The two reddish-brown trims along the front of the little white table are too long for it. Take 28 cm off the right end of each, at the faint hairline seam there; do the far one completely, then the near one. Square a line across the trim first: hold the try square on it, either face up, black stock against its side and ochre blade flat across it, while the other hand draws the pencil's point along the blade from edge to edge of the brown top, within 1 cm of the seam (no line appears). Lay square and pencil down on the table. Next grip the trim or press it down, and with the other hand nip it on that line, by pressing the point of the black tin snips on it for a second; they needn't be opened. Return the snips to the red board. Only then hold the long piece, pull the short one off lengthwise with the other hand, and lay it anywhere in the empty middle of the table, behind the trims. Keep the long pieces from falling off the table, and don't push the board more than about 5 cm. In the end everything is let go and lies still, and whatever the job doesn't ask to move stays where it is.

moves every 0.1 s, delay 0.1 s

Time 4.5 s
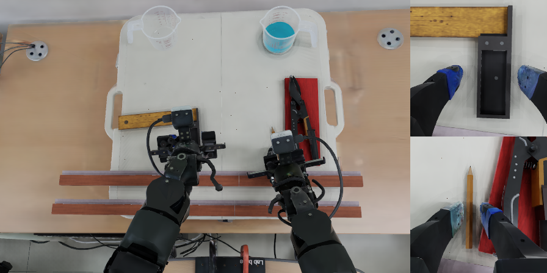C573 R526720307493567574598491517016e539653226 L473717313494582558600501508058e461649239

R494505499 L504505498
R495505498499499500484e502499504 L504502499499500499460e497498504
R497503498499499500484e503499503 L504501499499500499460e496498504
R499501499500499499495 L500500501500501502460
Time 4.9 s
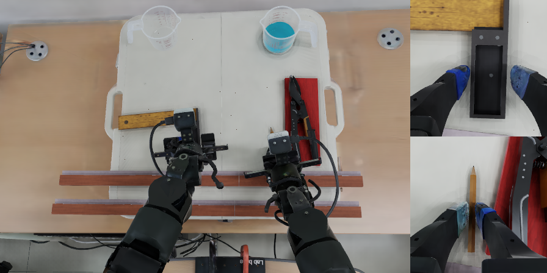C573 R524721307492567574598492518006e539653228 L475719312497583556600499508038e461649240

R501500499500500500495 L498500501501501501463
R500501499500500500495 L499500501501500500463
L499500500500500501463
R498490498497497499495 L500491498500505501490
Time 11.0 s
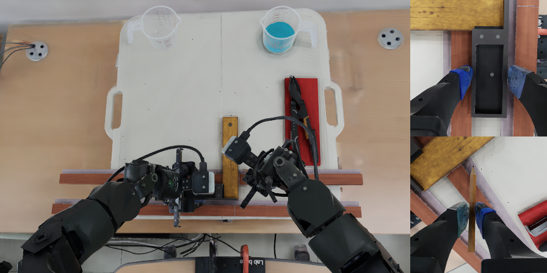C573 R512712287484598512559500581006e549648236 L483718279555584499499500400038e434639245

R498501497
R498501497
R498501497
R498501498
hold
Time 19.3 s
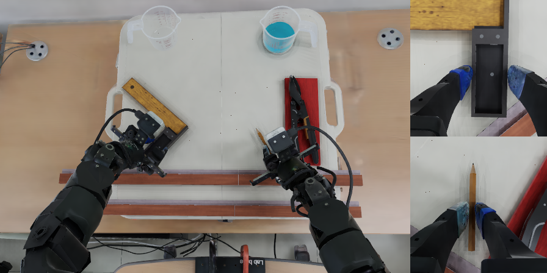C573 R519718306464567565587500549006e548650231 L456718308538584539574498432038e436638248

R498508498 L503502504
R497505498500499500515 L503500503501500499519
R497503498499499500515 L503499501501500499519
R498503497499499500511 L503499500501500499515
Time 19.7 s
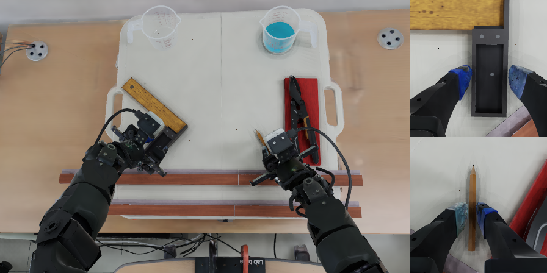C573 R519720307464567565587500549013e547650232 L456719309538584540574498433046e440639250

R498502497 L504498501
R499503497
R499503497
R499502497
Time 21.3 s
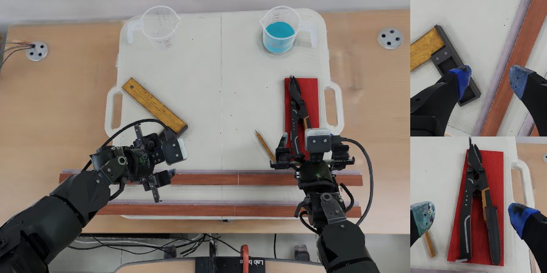C573 R539704310498550587600500502075e549652219 L465707295539589524527514405041e424632243

R503512500 L508500482501514506500
R502510500 L508500485500511504500
R501502503 L507500488500509503500
L505500489501509504500
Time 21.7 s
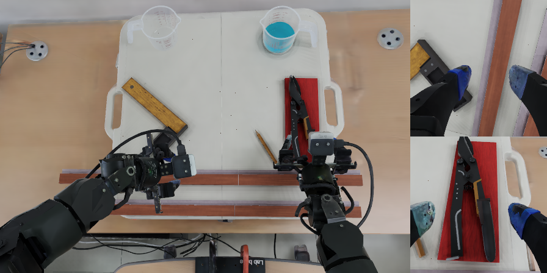C573 R541708310501551586600500499075e548652220 L468707290537591519511516402041e423632243

L506500488501509503500e500504495
L505500490501508502500e500505494
L504500493500505502500
L503502498
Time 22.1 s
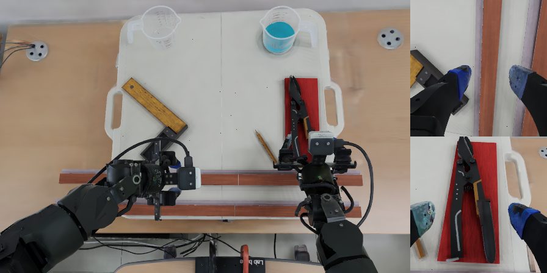C573 R541708310501550586600500499075e548652220 L470708286535592516500518402041e423632241

L502505501
L502508501
L502507501
L502504500
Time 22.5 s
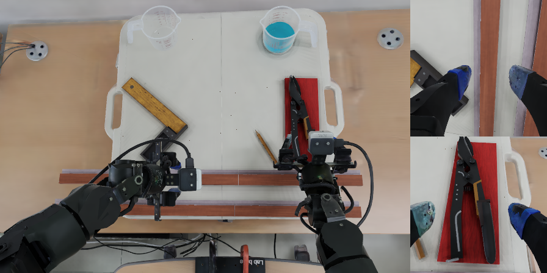C573 R541708310501550586600500499075e548652220 L470709286534593516498518402041e423633242

L502502499
L503501499
L503501499
L503501499
L502501499
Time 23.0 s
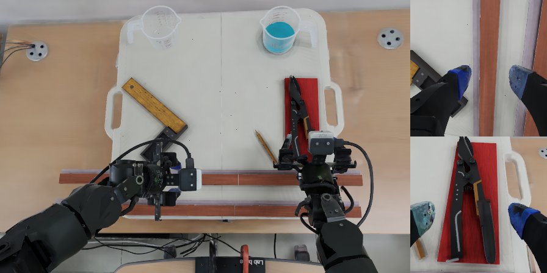C573 R541708310501550586600500499075e548652220 L470710286534593516498517402041e424633242

hold
hold
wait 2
R499509502 L501509502
R498519505499500500500 L501519503
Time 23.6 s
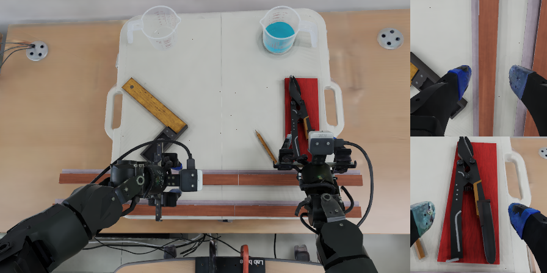C573 R541708310501550587600500499075e548652221 L470711286534593516498517402041e425634242

R497522506 L500521503
R497519507498499500500 L499519503499498500500
R498515505 L499514503
R500511502 L499512501
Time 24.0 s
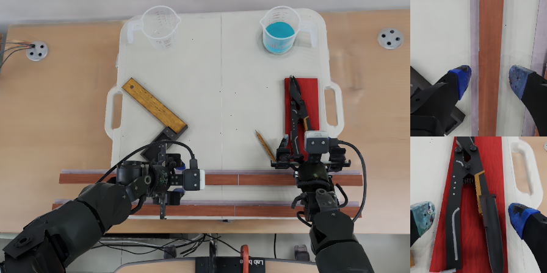C573 R541716312501551586600500499075e544652228 L471718287535592516498517402041e429637243

R499507501 L499508500e506507496
R500505500 L499505499e504506495
R499502500500500500460 L500501500500499499460
R499501500500500500460 L500501500500500500460
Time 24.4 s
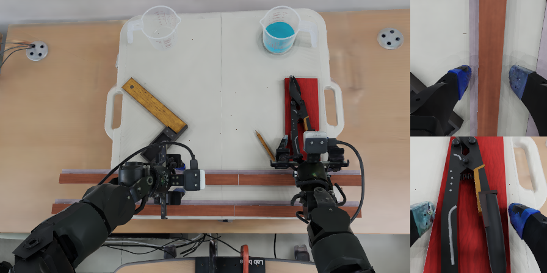C573 R541719313501552586600500499069e542651232 L471721287535592516499518402033e431639243

R499501500500500500460 L500500499500500500475
R500501500500500499460 L500500500500500500475
R500500500499500499460 L500500499499500500476
R500500500499499500460
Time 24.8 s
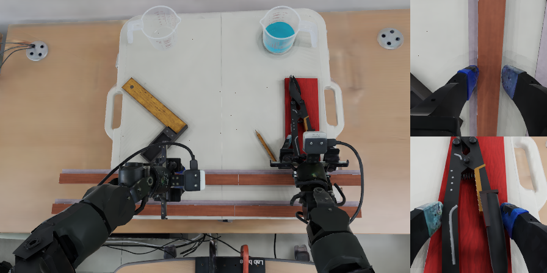C573 R541719313501551586600500499057e542651232 L471721287535592516499518402025e431639243

R498490496495498499490
R496478494492498499490
R493467491489496499490
R492462492487495499490
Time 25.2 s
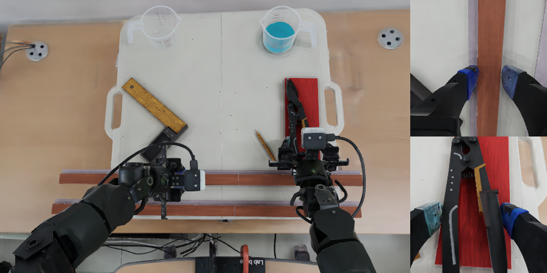C573 R539716310499563578600500501057e546652226 L471721287535592516499518402025e431639243

R491459493487494498490
R489459493487495498490
R487462491487495498490
R486463491487495498490
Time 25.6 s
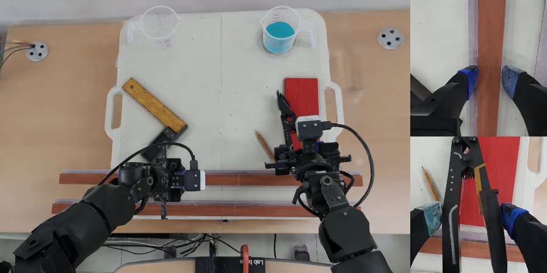C573 R535705302496582557600499509057e552651223 L471721287535592516499518402025e432639243

R486463493488495499490
R485465493487495499490
R486468491487495498490
R485470491487495499490
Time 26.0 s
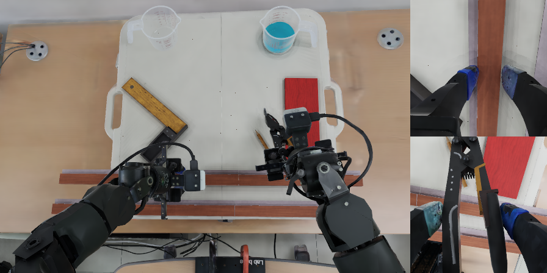C573 R529695294495594533599500516057e555648229 L471721287535592516499517402025e432639243

R484473491486495499490
R482475490486495500490e532459550
R489478490486494496490
R499482493486495493490
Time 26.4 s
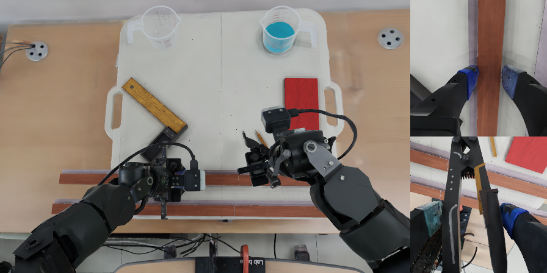C573 R519687285491599506597507523057e560640243 L471721287535592516499517402025e432639243

R500487501493498496490
R498489499494499497490
R493491493491498499490e497479519
R493491493491497499490
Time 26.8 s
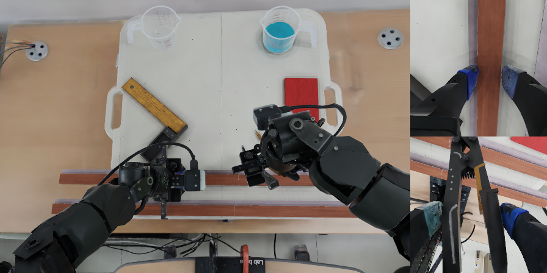C573 R518683281496599489596507526057e562629254 L471721287535592516499517402025e432639243

R495492500496498499490
R495494500497499499490
R494495496495499500490
R493494495495499500490
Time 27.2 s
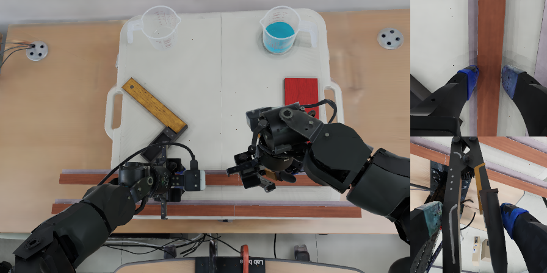C573 R516681279498598480596508528057e560624259 L471721287535592516499517402025e432639243

R494494497495499500490
R494495497495499500490
R494495497495498500490
R496495498497498500490
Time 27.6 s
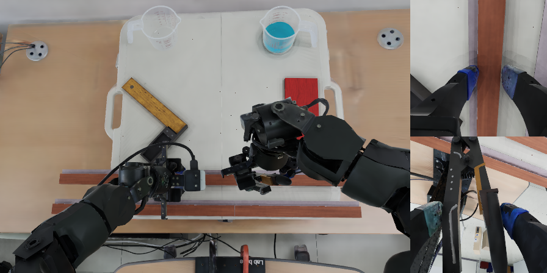C573 R514680277499596472595510529057e558621261 L471721287535592516499517402025e432639243

R497496500
R498497501
R498498501
R498498501
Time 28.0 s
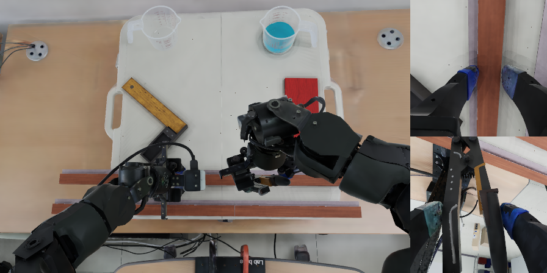C573 R514680276500595470595510530057e557620262 L471721287535592516499517402025e432639243

R498497501
R498498500
R499498500
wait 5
R502506499
R504511499
R505514498
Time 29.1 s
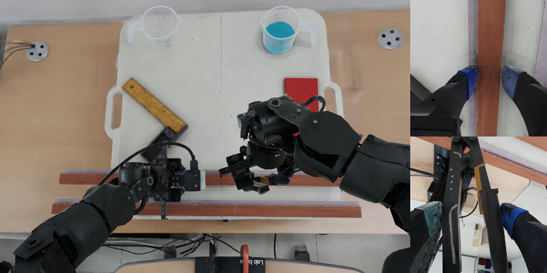C573 R514679277499596471595510530057e557620262 L471721287535592516499517402025e432639243

R505510497
R504509497e500511494
R503510499e498513494
R501508498
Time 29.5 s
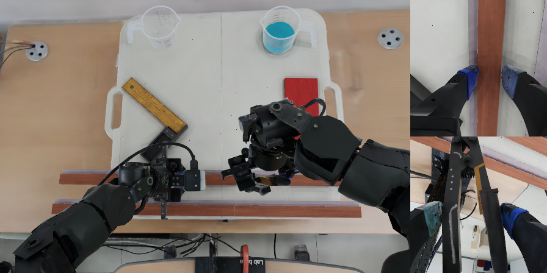C573 R515682277499596472595510531057e557622261 L471721287535592516499517402025e432639243

R500506496
R500506497
R500506498
R500507498
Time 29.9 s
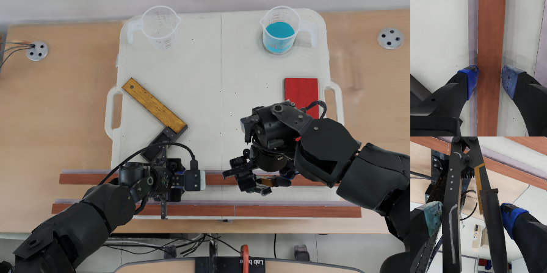C573 R515684277499596471595510530057e557624260 L471721287535592516499517402025e432639243

R499507498
R499506498
R500505498
R500505499
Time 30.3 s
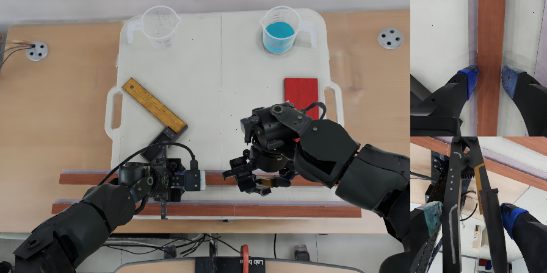C573 R515685277499596471595510530057e557624260 L471721287535592516499517402025e432639243

R500505499
R500505499
R500505498
R500505498
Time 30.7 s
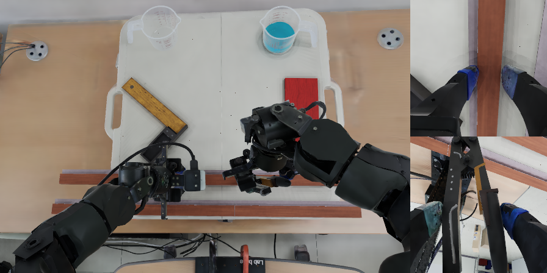C573 R515685277499596470595511530057e557625260 L471721287535592516499517402025e432639243

R500504498
R500504498
R500503499
R500503499
R500503499e498506497
R500503499e498506497
R500504498
R500503499
R501502499
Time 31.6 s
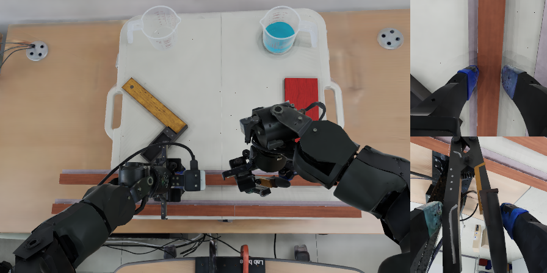C573 R515685276498595470595511530057e557626259 L471721287535592516499517402025e432639243

R501502500
R501502500
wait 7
R501493501
R501485501
R504482506508503500490
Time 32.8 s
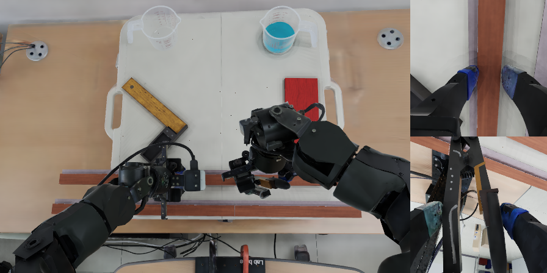C573 R514686276499595470595511530057e557625259 L471721287535592516499517402025e432639243

R506480513516506501490
R511493520520506501490
R514506522520506501490e517514480
R517514521520507501490e515520476
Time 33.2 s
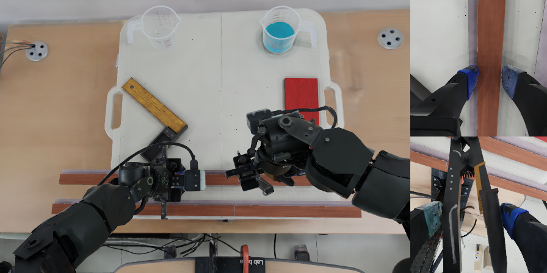C573 R517683282497600492597505526057e563623257 L471721287535592516499517402025e432639243

R515517515517508503490
R515516516517507502490
R517514521519507501490
R518514522520507501490e505520472
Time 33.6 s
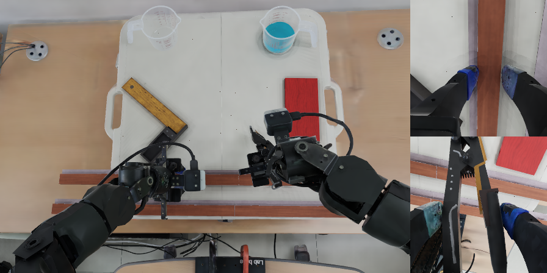C573 R523692290496597522599501517057e567632246 L471721287535592516499517402025e432639243

R518515521519508502490e501522470
R517516520519508502490
R518517518518507501490
R518515523520507501490
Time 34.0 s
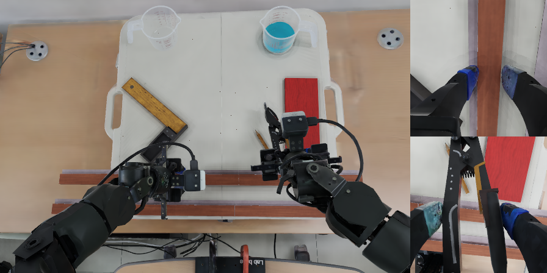C573 R529699297497589545600499508057e567638237 L471721287535592516499517402025e432639243

R516514524520507501490e486519479
R516515523520508501490e481519481
R516515522520508502490
R517515522519507501490
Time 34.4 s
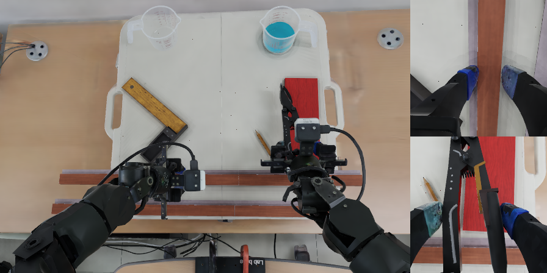C573 R535707305501573568600500498057e562645230 L471721287535592516499517402025e432639243

R518514524520508501490
R511515517512505501490
R505517508504502500490
R501510510503501500490
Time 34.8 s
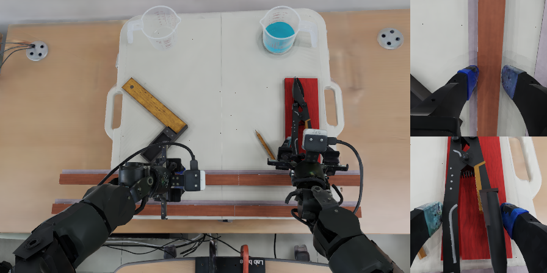C573 R540717309506560580600502491057e552649230 L471721287535592516499517402025e432639243

R501504513504501499490
R501501511
R501501508
R501500505500500501519
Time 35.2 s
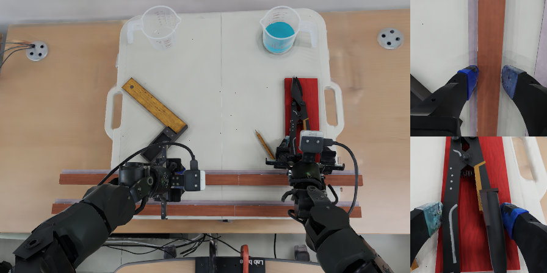C573 R540719311507556583600501491058e547650233 L471721287535592516499517402025e432639243

R501500503499500501519
R501501502498500501516
R505501502
R505501501
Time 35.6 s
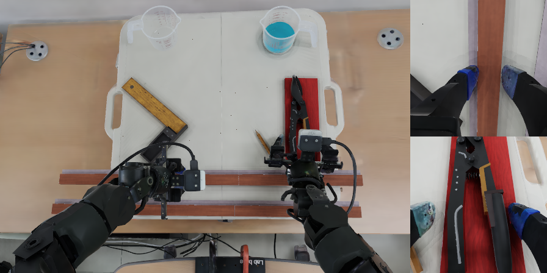C573 R538719312505555583600502493075e546650234 L471721287535592516499517402025e432639243

R505501501
R504501501
R504491499498499499500
R505481496498496497500
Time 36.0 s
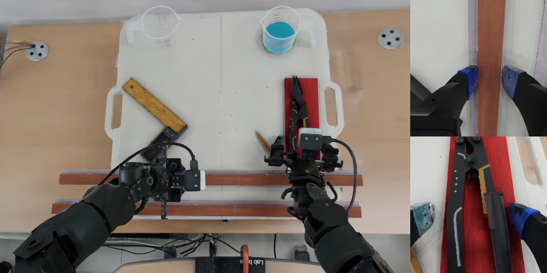C573 R539719313505557582600502492075e548649234 L471721287535592516499517402025e432639243

R505477495499489495500
R502481493497483493500
R504483493496482491500
R504484493496482491500
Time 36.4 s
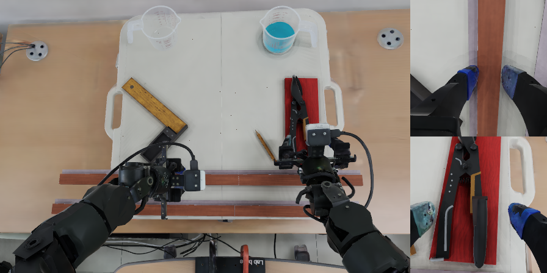C573 R543711310498563577599492509075e560645230 L471721287535592516499517402025e432639243

R504487493496482492465
R506489493496481492465e519487497
R508491494497481492478e517488497
R509493493497483492495
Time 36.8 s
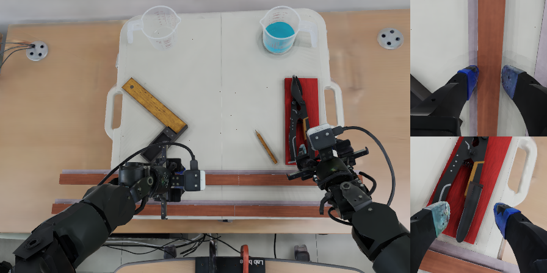C573 R545709306487570570593485532043e568641229 L471721287535592516499517402025e432639243

R511496490496483491500
R509495490496482492500
R510496491496482492500
R510496491496482492500
